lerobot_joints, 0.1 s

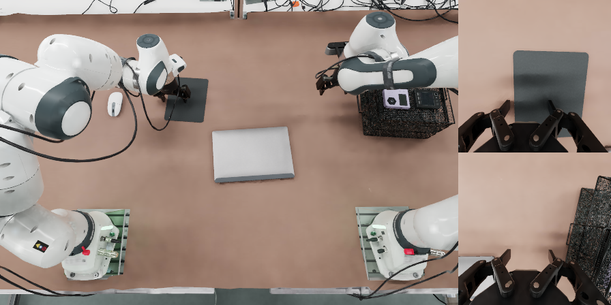R joints 7 11 13 -132 -5 143 21, 493 -347 122, 0 0 -100, 3 -100 0, 88. L joints -28 35 4 -116 -10 150 -14, 536 271 2, -2 -4 -100, -9 -100 4, 88. Camera -48 35 1022, 32 1 -95, -1 -100 -1
{"right_j1.pos": 7.4, "right_j2.pos": 10.9, "right_j3.pos": 13.1, "right_j4.pos": -132.1, "right_j5.pos": -4.6, "right_j6.pos": 142.7, "right_j7.pos": 21.2, "right_grip.pos": 100, "left_j1.pos": -28.2, "left_j2.pos": 35.2, "left_j3.pos": 3.6, "left_j4.pos": -116.0, "left_j5.pos": -9.8, "left_j6.pos": 150.1, "left_j7.pos": -14.0, "left_grip.pos": 100}

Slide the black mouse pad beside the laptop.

{"right_j1.pos": 7.4, "right_j2.pos": 10.9, "right_j3.pos": 13.1, "right_j4.pos": -132.1, "right_j5.pos": -4.6, "right_j6.pos": 142.7, "right_j7.pos": 21.2, "right_grip.pos": 100, "left_j1.pos": -28.4, "left_j2.pos": 37.3, "left_j3.pos": 3.2, "left_j4.pos": -114.7, "left_j5.pos": -10.2, "left_j6.pos": 152.1, "left_j7.pos": -14.2, "left_grip.pos": 100}
